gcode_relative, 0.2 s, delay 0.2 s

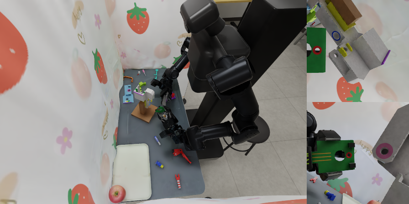R 180 34 135, 14 98 16, 54 6 -84, 48. L 219 104 156, 43 -89 16, -58 -14 80, 56. Camera 323 575 956, -5 -56 -83, -100 10 0

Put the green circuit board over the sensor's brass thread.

T1 G91 G1 X0.0 Y0.0 Z0.0 A0.0 B0.0 C0.0 S48.3
T2 G91 G1 X1.9 Y-3.7 Z6.0 A-4.0 B1.0 C2.1 S14.0
